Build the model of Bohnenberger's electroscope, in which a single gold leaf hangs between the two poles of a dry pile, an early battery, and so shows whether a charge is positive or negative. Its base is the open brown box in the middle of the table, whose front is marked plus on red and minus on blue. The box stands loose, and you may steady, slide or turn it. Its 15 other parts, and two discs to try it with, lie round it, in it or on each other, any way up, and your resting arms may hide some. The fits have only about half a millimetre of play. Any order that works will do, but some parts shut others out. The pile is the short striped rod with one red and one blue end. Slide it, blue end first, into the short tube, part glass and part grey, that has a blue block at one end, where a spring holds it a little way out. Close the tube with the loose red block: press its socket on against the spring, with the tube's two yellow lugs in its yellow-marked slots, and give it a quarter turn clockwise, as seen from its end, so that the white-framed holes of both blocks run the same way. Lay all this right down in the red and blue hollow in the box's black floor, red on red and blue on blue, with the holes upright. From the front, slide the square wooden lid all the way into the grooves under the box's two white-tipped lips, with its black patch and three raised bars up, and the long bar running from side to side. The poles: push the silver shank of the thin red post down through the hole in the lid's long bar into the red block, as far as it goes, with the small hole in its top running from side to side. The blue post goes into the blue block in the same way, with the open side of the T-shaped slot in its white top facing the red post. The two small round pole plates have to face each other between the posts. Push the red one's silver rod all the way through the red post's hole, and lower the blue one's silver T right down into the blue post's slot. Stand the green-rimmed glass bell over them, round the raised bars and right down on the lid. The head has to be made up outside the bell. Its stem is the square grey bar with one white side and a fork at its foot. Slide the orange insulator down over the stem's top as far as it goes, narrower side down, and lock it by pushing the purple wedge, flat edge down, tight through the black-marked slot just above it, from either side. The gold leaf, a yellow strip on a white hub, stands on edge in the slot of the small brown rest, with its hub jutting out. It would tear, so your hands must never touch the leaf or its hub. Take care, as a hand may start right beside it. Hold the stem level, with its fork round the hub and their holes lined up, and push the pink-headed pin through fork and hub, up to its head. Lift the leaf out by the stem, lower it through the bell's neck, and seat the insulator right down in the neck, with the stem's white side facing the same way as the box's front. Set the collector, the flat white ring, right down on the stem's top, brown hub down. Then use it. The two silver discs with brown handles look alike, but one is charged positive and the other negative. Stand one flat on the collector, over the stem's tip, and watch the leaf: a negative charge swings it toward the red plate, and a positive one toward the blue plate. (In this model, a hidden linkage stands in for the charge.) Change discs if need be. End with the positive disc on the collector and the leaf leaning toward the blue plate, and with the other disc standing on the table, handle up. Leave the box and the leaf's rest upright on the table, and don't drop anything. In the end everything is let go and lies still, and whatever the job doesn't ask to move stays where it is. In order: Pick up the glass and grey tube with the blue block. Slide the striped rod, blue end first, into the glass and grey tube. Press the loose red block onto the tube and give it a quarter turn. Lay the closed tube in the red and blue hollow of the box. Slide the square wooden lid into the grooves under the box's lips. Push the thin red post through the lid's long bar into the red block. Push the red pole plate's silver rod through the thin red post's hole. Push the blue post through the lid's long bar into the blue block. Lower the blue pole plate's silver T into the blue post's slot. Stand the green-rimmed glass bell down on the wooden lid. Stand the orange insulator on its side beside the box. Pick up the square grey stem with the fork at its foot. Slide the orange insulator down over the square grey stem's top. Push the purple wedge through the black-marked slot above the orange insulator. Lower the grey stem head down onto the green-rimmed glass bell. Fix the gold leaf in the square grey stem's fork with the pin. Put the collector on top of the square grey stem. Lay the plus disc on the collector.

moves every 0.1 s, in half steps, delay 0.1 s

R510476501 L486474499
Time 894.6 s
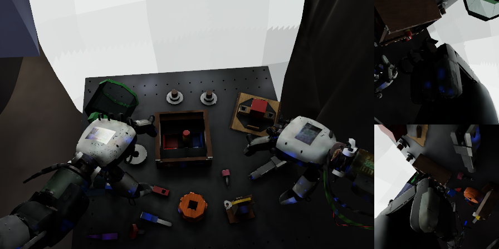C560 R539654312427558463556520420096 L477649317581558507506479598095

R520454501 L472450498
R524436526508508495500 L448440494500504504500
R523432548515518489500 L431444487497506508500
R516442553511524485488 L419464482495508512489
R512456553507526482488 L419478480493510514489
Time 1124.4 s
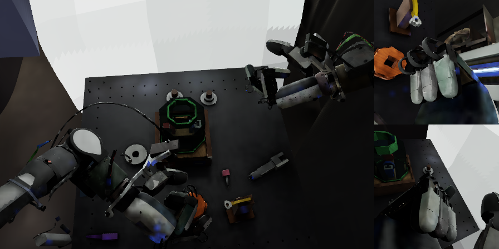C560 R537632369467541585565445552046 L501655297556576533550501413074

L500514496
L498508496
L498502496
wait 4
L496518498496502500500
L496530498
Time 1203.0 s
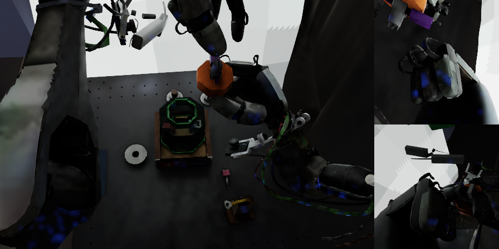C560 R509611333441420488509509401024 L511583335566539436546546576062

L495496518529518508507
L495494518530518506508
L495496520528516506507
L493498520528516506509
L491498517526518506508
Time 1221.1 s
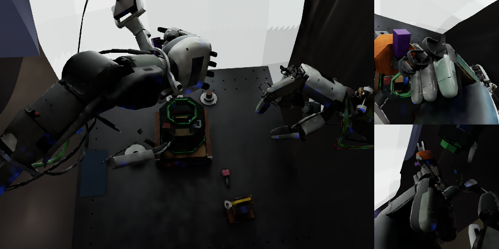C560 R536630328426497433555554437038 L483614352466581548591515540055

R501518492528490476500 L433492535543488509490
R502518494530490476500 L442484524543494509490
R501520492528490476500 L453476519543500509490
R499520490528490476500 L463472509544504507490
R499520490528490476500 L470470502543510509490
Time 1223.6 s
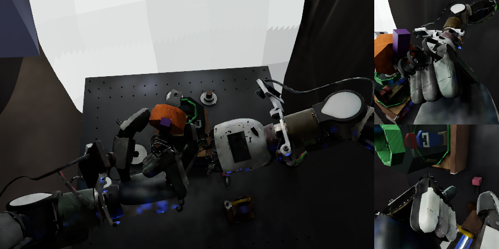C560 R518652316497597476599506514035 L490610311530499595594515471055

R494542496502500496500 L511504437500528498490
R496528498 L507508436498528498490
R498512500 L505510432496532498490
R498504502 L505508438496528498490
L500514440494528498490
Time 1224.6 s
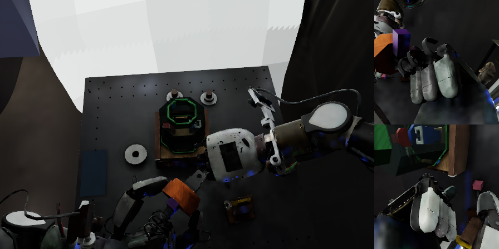C560 R518658316499597476599505514035 L493622285566505575574513434055

L497564482488520499490
L499564486488518499490
L499562488488516499490
L499546490490514497490
L499536490492512497490
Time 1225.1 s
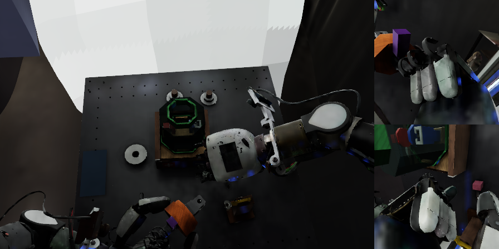C560 R518658316499597477599505514035 L493638282575513565564509424055

L499528490492510497490
L497524488492510497490
L497516490494508498490
L497512492494508498490
L496508494494506498490
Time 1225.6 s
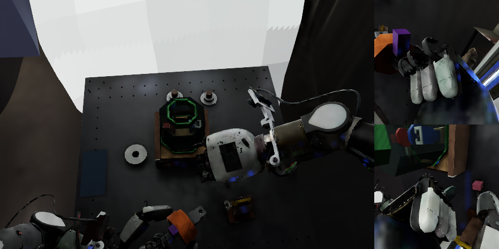C560 R518658316499597477599505514035 L493645280578516561561506421055

L496508494496506498490
L497508492496506498490
L495508492496508498490
L494502494496506498490
L494496498496504498490
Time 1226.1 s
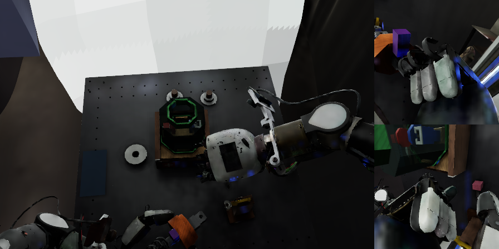C560 R518658316499597477599505514035 L493649279579517559559505419055

L496492498
L496490498
L494490498
L494490498
L494490500
L494490500
L494490500
L494490498
L496490498
L494490498
L494490500
L494492500
L494492498
L494490498
L494490498
L494490500
L494490498
L496490498
L494490498
L494490500
L494490500
L494490500
L494490500
L496490498
R504512500500496494500 L496490498
R506520502501494490500 L494490500
R504522502501494490500 L494490500
R500518500500494494500 L494490498
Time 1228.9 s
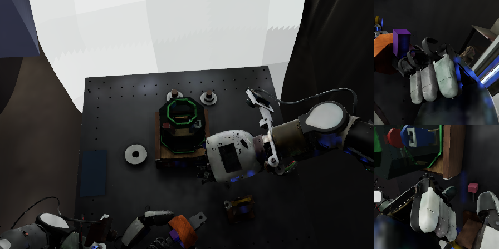C560 R519660317503597478599500515035 L493650279579517559559504419055

R500516498498496498493 L496490498
R500516498498498498493 L494490500
R500516500498498498495 L494490500
R498516500 L494490500
R498512498 L494490498
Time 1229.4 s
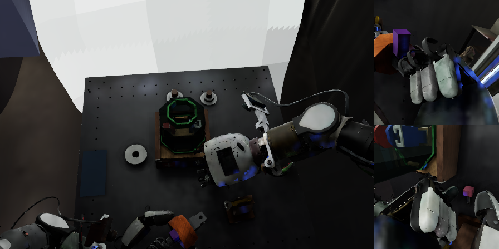C560 R519664317507597478598497518029 L493650279579517559559504419055

R500506498 L496490498
L496490498
L494490500
L494492500
L494492500
L494490498
L494490498
L494490500
L494490500
L496490498
L496490498
L494490500
L494490500
L494490500
L494490498
L496490498
L496490500
L494490500
L494490500
L494490500
L494490500
L494490498
L496490498
L496490498
L494490500
R500504498 L494490500
R500508498 L494490500
R500510498 L494490498
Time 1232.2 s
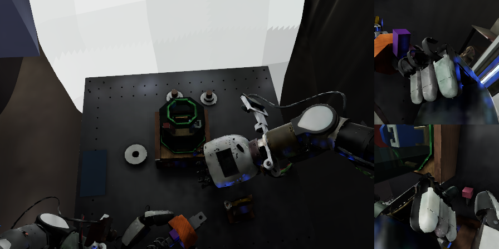C560 R519665317507597477598498518029 L493650279579517559559504419055

R500510500 L494490498
R500510500 L494490498
R500510500 L494490500
R500512500 L494492500
R500500500 L498494500
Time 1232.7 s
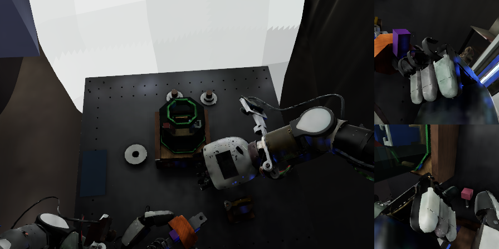C560 R519667316506597477598498519029 L493649279580517558559503419055

L498494500
L498494498
L496494498
L496494500
R504500502 L496494500
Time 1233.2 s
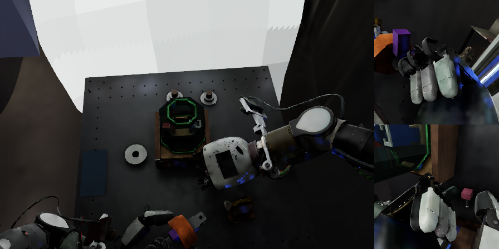C560 R519667316506597477598498519029 L493649279579517558559504419055

R504500502502502500500 L498494498
R504502502502502500492 L498494498
R502506498500502500492 L496494500
R502506498498500500489 L496496500
R502506498498500500493 L498494498
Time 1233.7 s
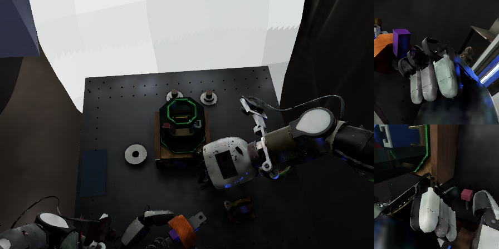C560 R519667317506597477598498518022 L493649279579517558559504419055

R502504498500500500491 L498494498
R502504498500500500494 L496494500
R502504498498500500494 L496496500
L498494498
L498494498
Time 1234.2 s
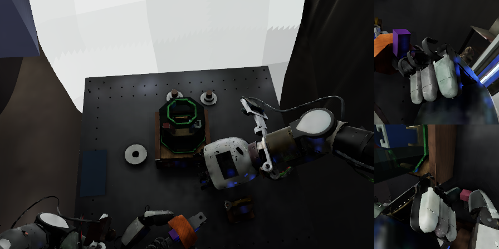C560 R519668317506597477598498518013 L493649279579517558559504419055

L496494500
L496494500
R502502498500500500490 L498494500
R500502498500500500490 L498494498
R502502498500500500490 L498494498
L496494500
L496496500
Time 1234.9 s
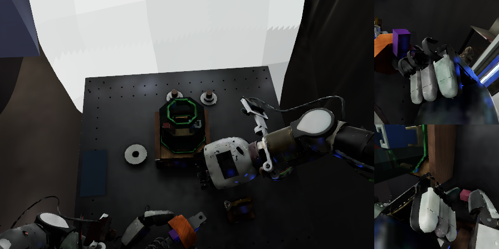C560 R519668317506597477598498517012 L493649279579517558559504419055

L496496500
L498494498
L498494498
L496494498
L496494500
L496494500
L496496500
L498494498
L498494498
L496494498
L496494500
L496494500
L498496498
L498494498
L498494498
L496494500
L496496500
L496496500
L498494498
L498494498
L496494498
L496494500
L496494500
L498496498
L498494498
L496494500
L496496500
R506474502 L498494498
R514446503500504500491 L498494498
R527440514502518502491 L496494500
R534442527504532506491 L496496500
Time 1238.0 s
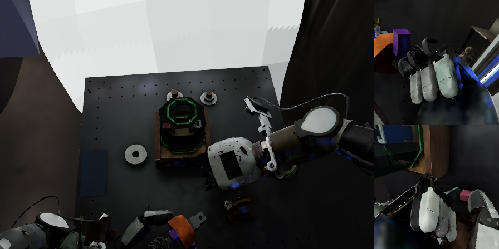C560 R522665316508597476599496515012 L493649279579517558559504419055

R544462527504540506491 L498494498
R548472526504540504491 L498494498
R551480522504542504491 L496494500
R551480520504542504491 L496496500
R549480518502542504491 L498494500
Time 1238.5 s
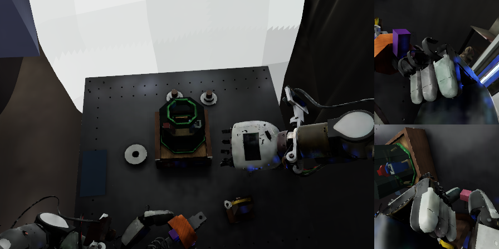C560 R534660321499597477599497483012 L493649279579517558559504419055

R543478521502540504491 L498494498
R532478524502540506491 L496494498
R524478526504540506491 L496494500
R518480527503540508491 L496494500
R512480529501540508491 L496494498
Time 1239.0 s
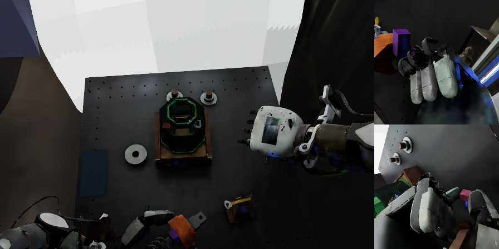C560 R544657327489597481585500448012 L493649279579517558559504419055

R506482529501542510491 L498496498
R502482532503540510491 L498496500
R494482532503538512491 L496494500
R492484531503536510491 L496494498
R488484529503536510491 L496494498
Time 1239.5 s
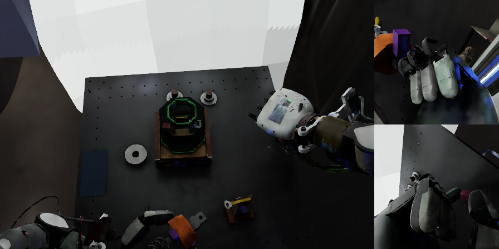C560 R548655334478597487562503421012 L493649279579517558559504419055

R482486527501538514491 L496494498
R478488524499538512491 L496496500
R478490520497538512491 L496496500
R479490516497538512491 L498496500
R483490517497538510491 L498496500
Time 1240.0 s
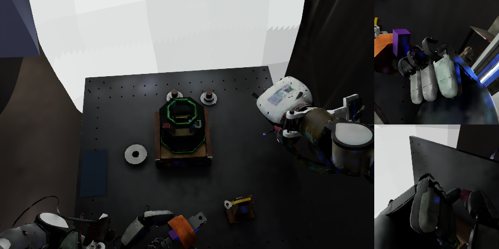C560 R547655338469595494535506406012 L493649279580517558558503419055

R485492517495538508491 L498496500
R485496515495538508491
R487498517495538508491 L500496498
R489500517496538506491
R491500519496540504491
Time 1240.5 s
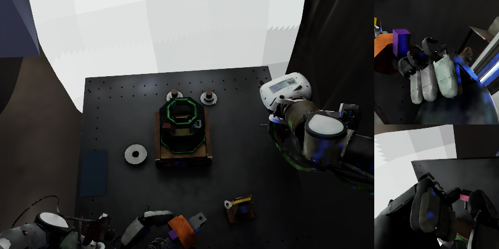C560 R548655341465594502502503400012 L493649279580517557558503418055

R489502519496540502491
R487502519496538502491
R485504519496538502491
R483504519496538500491
R483504519496538498491
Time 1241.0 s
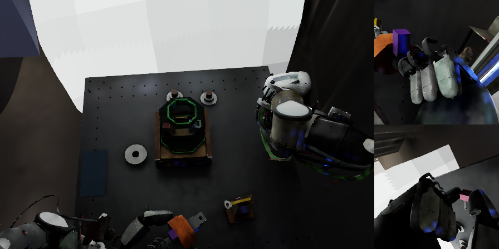C560 R549658346469595511464500407012 L493649279580517557558503418055

R477504516496538500491
R475504514496538500491
R471502506494538498491
R470502500494538498491
R462500493496538498491
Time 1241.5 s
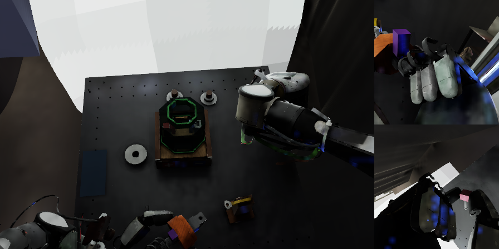C560 R548661347478596516438499422012 L493648279580517557558503418055

R461498487496538498491
R467496492498524500491
R472502496498510504491
R478506498500504504491
R486508499500506504491
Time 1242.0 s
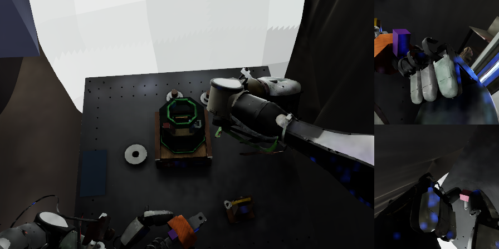C560 R544663345485597518423500436012 L493648279580517557558503418055

R488508497498506504491
R486508499
R484508499500504504491
R484506499
R486500499
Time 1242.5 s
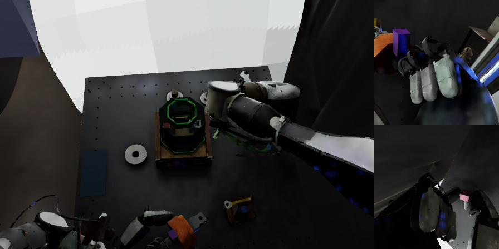C560 R544666345486597519420500439012 L493648279580517557558503418055

R486494501
R488492501
R488492501
R488494501
R488492503
R488492503
R488492501
R488492501
R488492501
R488492501
R488492501
R492494501
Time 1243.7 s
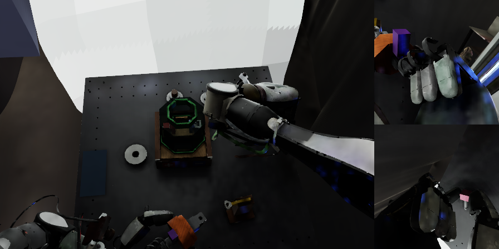C560 R543667344486597519420500440012 L493648279580517557558503418055

R494496502
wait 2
R498502502
R498506502
R500510500
R498510500
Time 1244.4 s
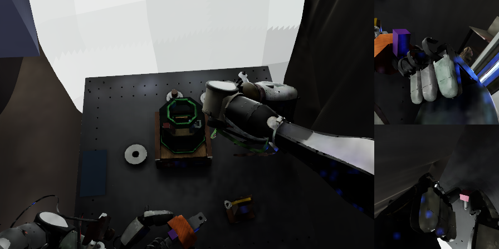C560 R542666345485597519420499440012 L493648279580517557558503418055

R500512500
R498512500
R498512500
R498512500
R500500500
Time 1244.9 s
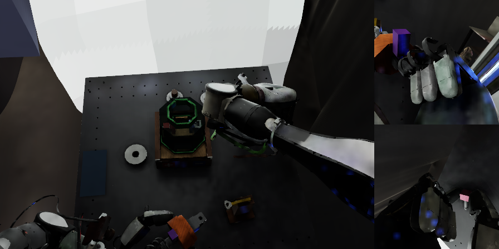C560 R542668345485597519420499440012 L493648279580517557558503418055

hold
hold
hold
hold
R498502500500500500523
R498502500500500500523
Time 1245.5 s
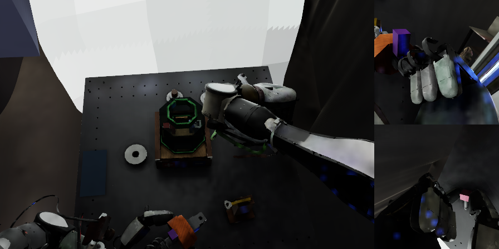C560 R542668345485597519420499440013 L493648279580517557558503418055

R500502500500500500517
R498504498500500500511
R494504498500500502508
R492506495498500502507
R492506495498500502506
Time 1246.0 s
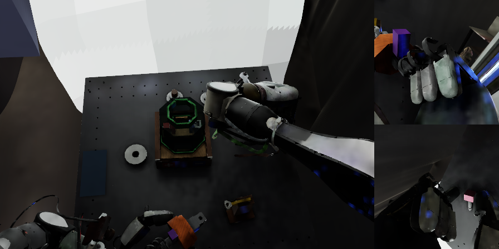C560 R544667346486597520419501441024 L493648279580517557558503418055

R492506495498500502506
R492506495498500502505
R492506495498500502505
R494478500500496502505
R496448502500492504505
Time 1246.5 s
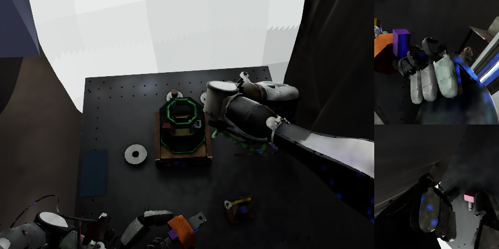C560 R543667345486597519419500441025 L493648279580517557558503418055

R509446517502478504505
R526458530504466504505
R534478529504462504505
R532486522504462506500
R525486516504460504500
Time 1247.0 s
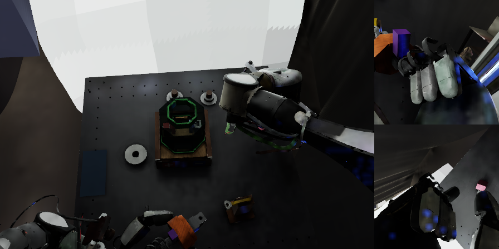C560 R545659350476596514440497420025 L493648279580517557558503418055

R523486512504460504500
R520484505504460502500
R520484503504462502500
R516484501504462500500
R516486499506460500500
